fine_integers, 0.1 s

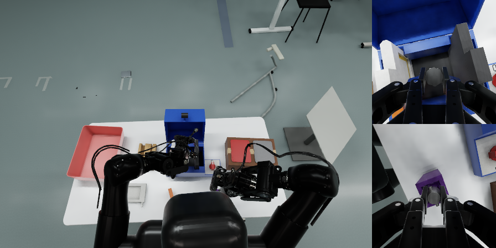R 225 -154 150, 7 16 -98, 94 -34 1, 21. L 434 6 154, 45 -11 -88, -26 -97 -1, 27. Camera 32 2 1157, 49 -1 -87, -3 -100 -1
22489,-15399,15012,-24840,-17493,-2257,2059,43366,553,15414,29706,-3882,7382,2725

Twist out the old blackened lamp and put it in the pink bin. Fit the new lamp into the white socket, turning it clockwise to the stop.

22492,-15400,15017,-24851,-17484,-2260,0,43368,593,16075,29689,-3807,7365,0
